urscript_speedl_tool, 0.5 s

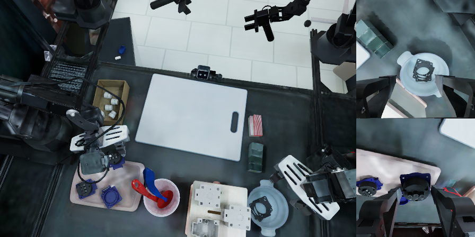R -189 671 131, 17 93 -32, 97 -11 19, 42. L 282 635 31, 0 100 0, 62 0 -79, 60. Camera 769, 0 94 35, 100 0 0

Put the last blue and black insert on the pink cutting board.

speedl(in_tool([0.000, -0.023, 0.109, 0.23, 0.02, 0.20]), a=5) # right
rq_move(156) # right
speedl(in_tool([0.000, 0.000, 0.000, 0.00, 0.00, 0.00]), a=5) # left
rq_move(0) # left
